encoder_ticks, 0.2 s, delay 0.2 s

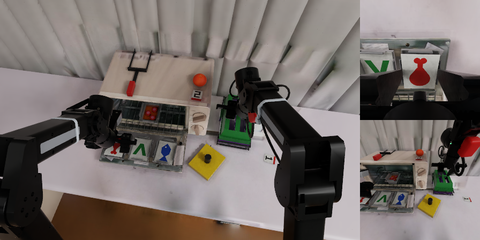R joints 12 132 107 -44 5 16, 518 -143 108, 35 -3 -94, 8 100 0, 32. L joints 0 103 60 -30 0 3, 362 257 86, 24 0 -97, 1 100 0, 59. Camera 47 -2 793, 53 8 -84, 14 -99 0
2188,3546,3267,1546,2111,2234,32,2043,3223,2732,1703,2046,2081,59

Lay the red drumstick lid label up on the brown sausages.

2188,3546,3267,1546,2111,2235,31,2039,3220,2730,1711,2043,2073,54
